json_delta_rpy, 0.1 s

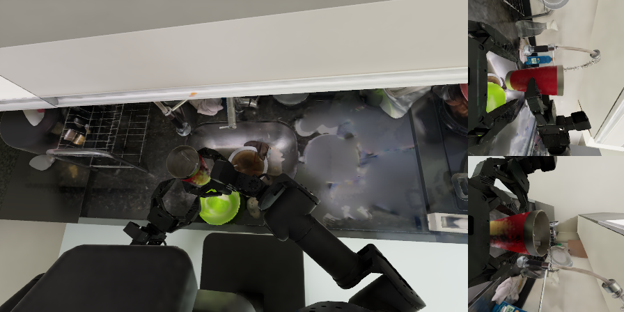R 343 114 205, 31 92 -24, 95 -31 0, 82. L 305 110 168, 87 -50 -7, -50 -87 0, 95. Camera 165 -166 876, 30 19 -94, 5 -98 -18

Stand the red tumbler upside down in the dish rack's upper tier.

{"right": {"grip": 0.68}, "left": {"position": {"x": 9.2, "y": -5.3, "z": 0.0}}}
